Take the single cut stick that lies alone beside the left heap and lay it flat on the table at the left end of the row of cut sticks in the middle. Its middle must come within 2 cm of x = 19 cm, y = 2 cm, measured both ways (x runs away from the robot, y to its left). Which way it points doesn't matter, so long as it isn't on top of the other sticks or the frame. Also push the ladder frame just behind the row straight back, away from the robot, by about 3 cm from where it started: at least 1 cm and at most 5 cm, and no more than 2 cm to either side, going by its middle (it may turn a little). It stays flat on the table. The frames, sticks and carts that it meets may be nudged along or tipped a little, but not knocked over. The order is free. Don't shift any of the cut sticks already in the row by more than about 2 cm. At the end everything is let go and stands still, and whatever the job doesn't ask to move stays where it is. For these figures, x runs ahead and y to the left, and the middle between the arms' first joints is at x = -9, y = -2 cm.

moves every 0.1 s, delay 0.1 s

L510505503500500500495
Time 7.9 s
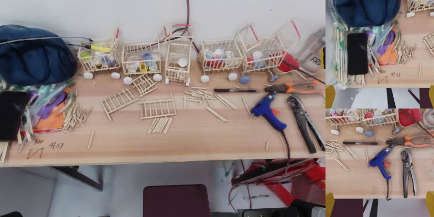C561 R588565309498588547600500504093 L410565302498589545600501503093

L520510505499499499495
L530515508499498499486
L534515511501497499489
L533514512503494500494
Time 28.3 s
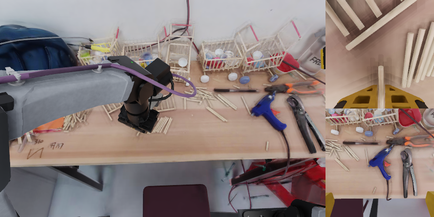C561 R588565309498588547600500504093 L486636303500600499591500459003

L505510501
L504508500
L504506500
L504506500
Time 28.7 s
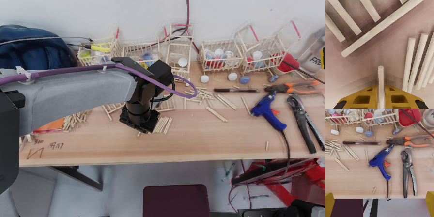C561 R588565309498588547600500504093 L487637304499600499591500458003

L504506500
L504506500
L503505500
L500505499
L498505498
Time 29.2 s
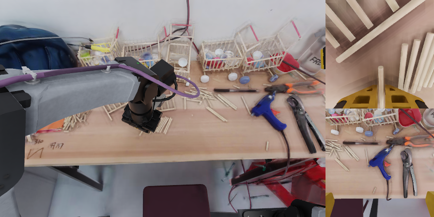C561 R588565309498588547600500504093 L488637304499600499591500458003

L498505497
L498505497
L498505497
L498505497
L498505497
L498505497
L498505497
L498504498498499501514
L498504497498499501509
L498504497
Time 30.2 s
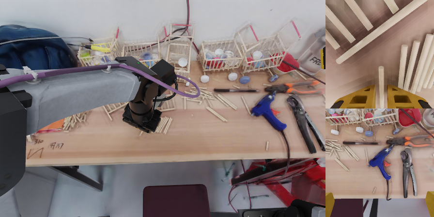C561 R588565309498588547600500504093 L488637305499600499591501458014

L498505497
L497504497
L497504497
L497504497
L497500497499499500500
L497496497500499500500
L497487498502499498500
L497478498503499496500
L492464497505500496517
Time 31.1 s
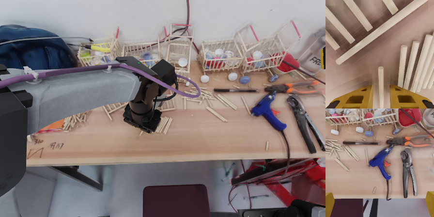C561 R588565309498588547600500504093 L488637304499600499591501458013

L486450496507499495517
L470438493509499494534
L453436489510500495525
L444448486508500497538
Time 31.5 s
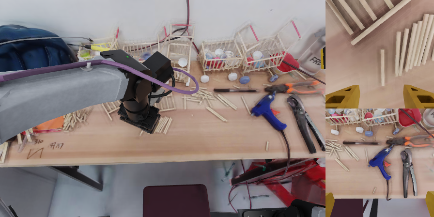C561 R588565309498588547600500504093 L484625302505600506590498457053

L447462489507500499525
L456475490506501500513
L464482491505502500500
L472484493504502500500
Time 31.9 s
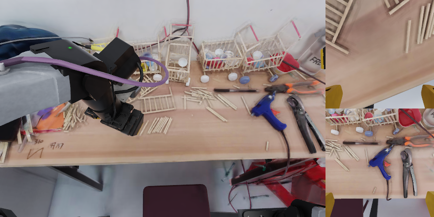C561 R588565309498588547600500504093 L472617300507599510591498458078

L475483495505501500515
L478485495505501500515
L478486494504500500508
L480486495504500500500
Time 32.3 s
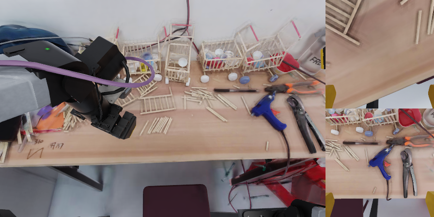C561 R588565309498588547600500504093 L467615299507599512591499458092

L481487496505500500500
L481488495504500500500
L481487495504500500500
L483487496505500499500
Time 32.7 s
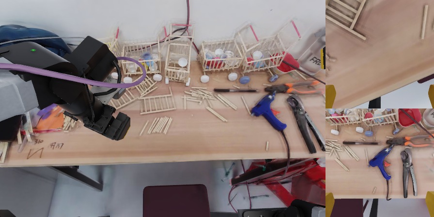C561 R588565309498588547600500504093 L464614298507599513591499458092

L486488496504500499500
L488490496504500500500
L491490497503500500500
L491490497503500500500
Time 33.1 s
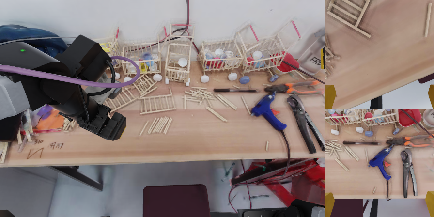C561 R588565309498588547600500504093 L462614298508599514590499457092

L491490497503500500500
L491490497503500500500
L491490497503500500500
L491490497503499499500
L492492497503499500500
L493494497
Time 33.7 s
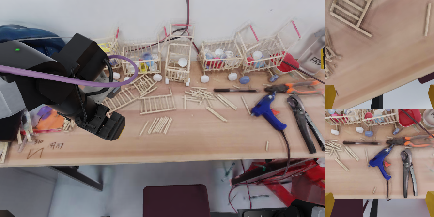C561 R588565309498588547600500504093 L462612298508599515590499457092

L494495498
L494495498
L494495498
L494495498
L494495498
L494495498
L495495498
L496496499
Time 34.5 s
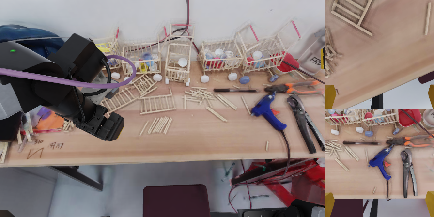C561 R588565309498588547600500504093 L461612297508598516590499457092

L497499500
L498500500
L498501500
L498500501
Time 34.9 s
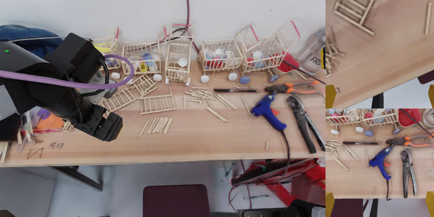C561 R588565309498588547600500504093 L461611297508598516590500457092

hold
hold
hold
hold
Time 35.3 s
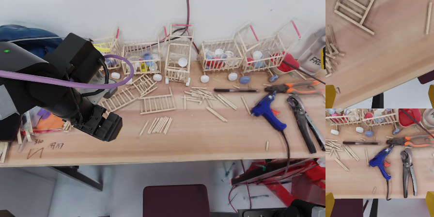C561 R588565309498588547600500504093 L461611297508598516591500457092

hold
hold
hold
hold
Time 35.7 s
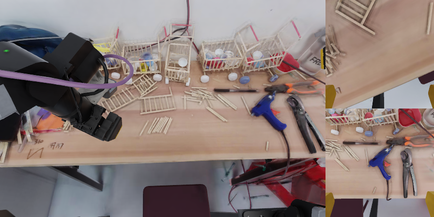C561 R588565309498588547600500504093 L460611297507598517591500458092

hold
hold
hold
hold
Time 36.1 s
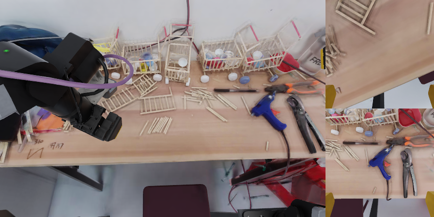C561 R588565309498588547600500504093 L460611297507598517591500458092

done
